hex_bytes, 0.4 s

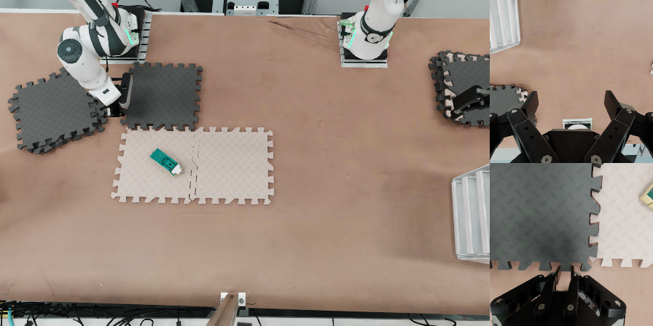R -492 1012 563, 0 100 2, -2 2 -100, 26. L 507 598 314, -1 100 3, -100 -1 6, 88. Camera 1041, -1 95 32, 100 1 0

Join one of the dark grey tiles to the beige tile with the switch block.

8038067FF7F67FF805885800800800800800800000
